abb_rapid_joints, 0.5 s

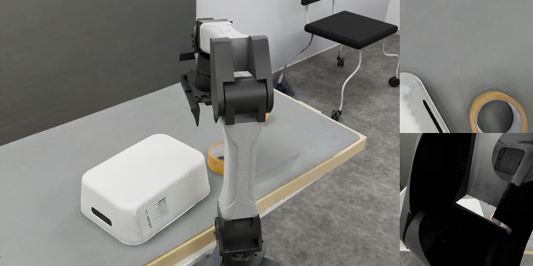R joints -55 96 84 -57 -3 -9, 284 204 153, 27 26 -93, 70 -71 1, 45. Camera -570 -198 743, 75 37 -55, 44 -90 0
MoveAbsJ [-54.6,95.9,84.2,-56.5,-3.0,-8.8], vmax, fine, tool0;
g_MoveTo 45.3;

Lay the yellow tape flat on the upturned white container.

MoveAbsJ [-68.9,99.8,75.6,-45.7,-6.7,-17.1], vmax, fine, tool0;
g_MoveTo 46.4;
